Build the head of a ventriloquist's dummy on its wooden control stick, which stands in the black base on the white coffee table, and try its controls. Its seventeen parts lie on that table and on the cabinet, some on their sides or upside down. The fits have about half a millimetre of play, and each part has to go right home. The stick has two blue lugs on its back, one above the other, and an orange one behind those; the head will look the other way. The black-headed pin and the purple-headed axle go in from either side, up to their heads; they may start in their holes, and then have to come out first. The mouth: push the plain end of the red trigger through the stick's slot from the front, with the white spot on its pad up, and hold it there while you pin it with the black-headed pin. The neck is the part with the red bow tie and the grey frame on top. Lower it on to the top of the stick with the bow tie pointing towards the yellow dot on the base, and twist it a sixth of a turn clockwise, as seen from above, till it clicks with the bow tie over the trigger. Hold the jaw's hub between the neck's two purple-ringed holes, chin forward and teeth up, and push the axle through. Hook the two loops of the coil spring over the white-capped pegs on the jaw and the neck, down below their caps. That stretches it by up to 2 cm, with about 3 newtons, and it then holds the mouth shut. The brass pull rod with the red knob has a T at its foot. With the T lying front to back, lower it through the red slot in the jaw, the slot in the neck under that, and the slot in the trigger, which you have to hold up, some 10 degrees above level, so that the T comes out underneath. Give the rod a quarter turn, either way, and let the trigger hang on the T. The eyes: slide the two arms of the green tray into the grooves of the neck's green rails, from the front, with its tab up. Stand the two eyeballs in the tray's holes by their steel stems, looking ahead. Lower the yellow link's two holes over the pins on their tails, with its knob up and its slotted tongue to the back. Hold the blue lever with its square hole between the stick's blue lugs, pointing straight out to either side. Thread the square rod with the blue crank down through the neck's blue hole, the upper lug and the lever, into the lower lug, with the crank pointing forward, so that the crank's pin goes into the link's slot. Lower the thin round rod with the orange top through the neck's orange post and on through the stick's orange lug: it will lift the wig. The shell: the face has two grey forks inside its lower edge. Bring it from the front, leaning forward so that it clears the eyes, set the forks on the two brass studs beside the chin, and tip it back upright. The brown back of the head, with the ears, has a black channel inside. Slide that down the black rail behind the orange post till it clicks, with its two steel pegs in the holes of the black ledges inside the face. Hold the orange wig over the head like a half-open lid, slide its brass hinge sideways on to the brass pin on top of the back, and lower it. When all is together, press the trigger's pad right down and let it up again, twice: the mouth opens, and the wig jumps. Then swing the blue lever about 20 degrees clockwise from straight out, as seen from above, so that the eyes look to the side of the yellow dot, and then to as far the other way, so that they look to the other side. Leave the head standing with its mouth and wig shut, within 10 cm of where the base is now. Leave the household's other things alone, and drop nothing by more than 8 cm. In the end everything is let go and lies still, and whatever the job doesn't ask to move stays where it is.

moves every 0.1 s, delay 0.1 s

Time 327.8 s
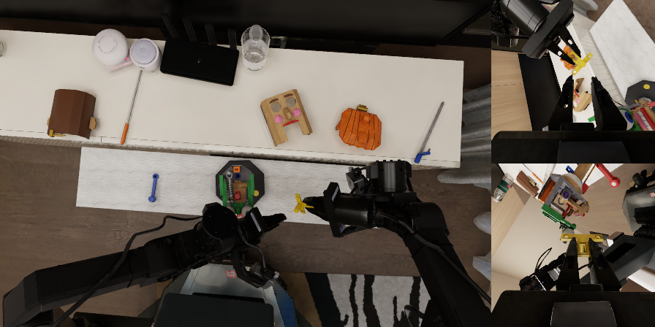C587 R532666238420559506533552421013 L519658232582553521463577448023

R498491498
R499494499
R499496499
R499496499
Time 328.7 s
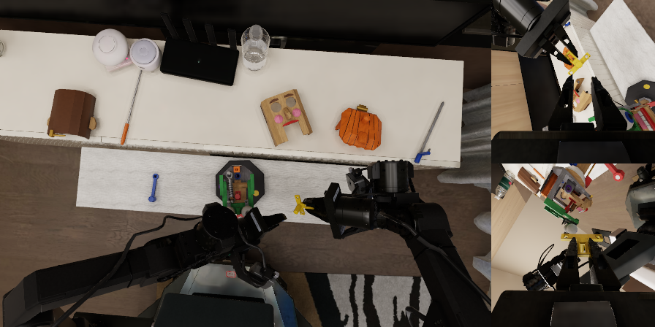C587 R532664237419558505532552421013 L519658232582553521463577448023

hold
hold
hold
L506505504500499500500
L510509508499498501500
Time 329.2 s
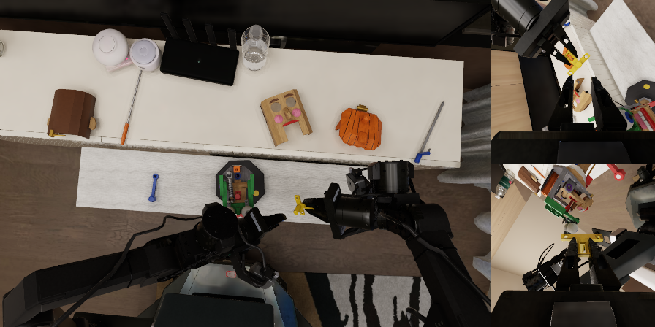C587 R531663237419558505532552421013 L520657233582553522464578448023

L511510509
L510513505
L508511504
L507509503
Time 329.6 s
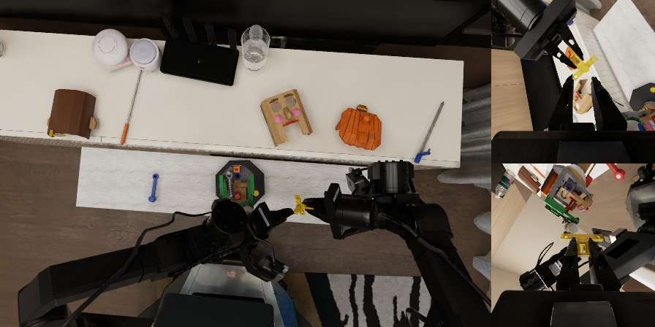C587 R531663237419558505532552421013 L524659235582552523465578448023

L504507502
L504508502
L504508503
L505509502
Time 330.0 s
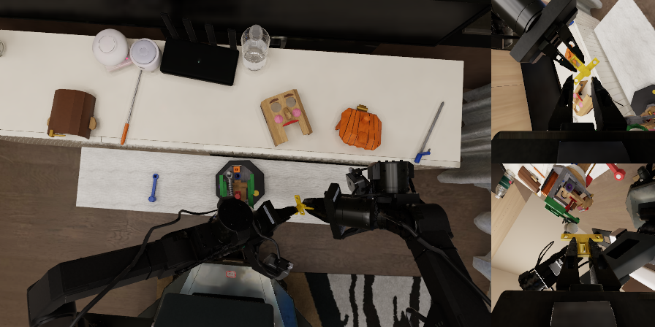C587 R531663237419558505532552421013 L526660236582552523465578448023

L505509502
L504507501499500501476
L502508500499500501476
R498499499 L502504502500499500489
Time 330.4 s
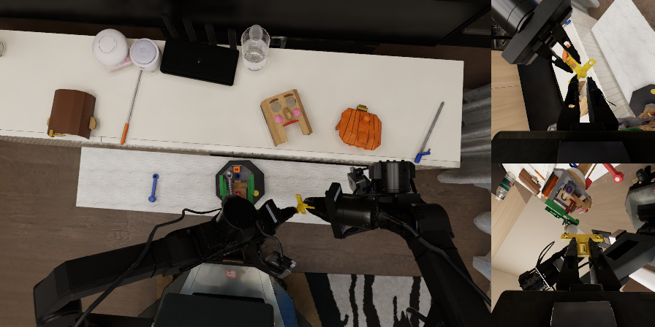C587 R533664238420560506533552421013 L527662236581554523463577448000

R496498498 L502503501
R496498498 L502504501
R497498499 L502504501
R497498499 L502504500
R497498498 L502504500
R497499498 L502504500
R497498498 L502504501
R497498498 L502504500
R497498498 L502504500
R497498498 L502504500
R497498499 L502504501
R497498499 L499501499
R497498498 L497498498
R497499498 L495496497
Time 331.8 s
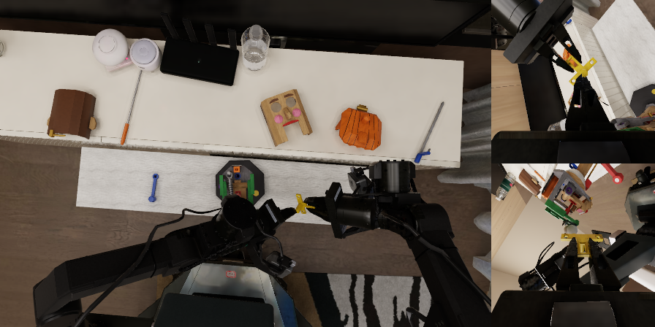C587 R532663238419558506532552421013 L526662236581554523464577448000

L495497497500500500500
L497499498500500500530
R502501501 L499501499500500500530
R503501502 L499503499500500501521
